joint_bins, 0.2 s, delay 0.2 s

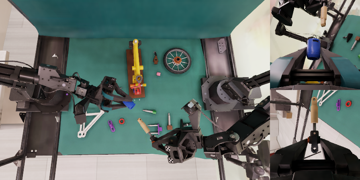R joints 37 -8 13 -38 43 128, -219 -56 318, -9 80 -60, 27 -56 -78, 25. L joints -5 -18 45 33 -25 33, -84 40 306, -31 -95 -8, -42 22 -88, 27. Camera -150 25 793, 22 -2 -97, 0 -100 2

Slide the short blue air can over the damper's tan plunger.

128 128 128 128 128 128 0 124 131 125 122 131 134 0
